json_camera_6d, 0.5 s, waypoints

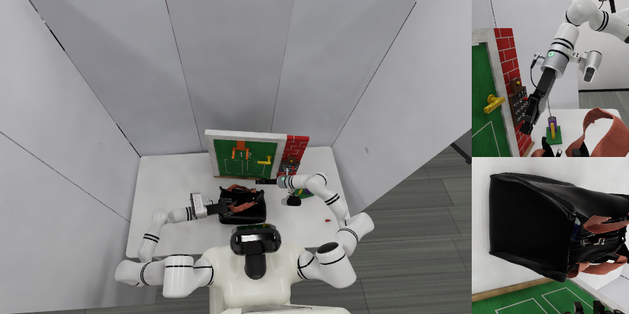R 115 123 1246, -63 8 77, -78 -13 -62, 17. L -7 219 1141, 92 -8 38, 24 90 -37, 27. Camera 1371, -2 -49 -87
{"right": {"position": [0.115, 0.123, 1.246], "rotation": [-0.050, 0.988, -0.149, -0.777, -0.132, -0.616], "gripper": 0.017}, "left": {"position": [-0.007, 0.219, 1.141], "rotation": [0.309, -0.432, -0.847, 0.236, 0.898, -0.372], "gripper": 0.027}}

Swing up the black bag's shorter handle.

{"right": {"position": [0.112, 0.116, 1.239], "rotation": [0.014, 0.968, -0.250, -0.884, -0.105, -0.456], "gripper": 0.037}, "left": {"position": [-0.022, 0.219, 1.143], "rotation": [0.371, -0.214, -0.903, 0.202, 0.968, -0.147], "gripper": 0.026}}
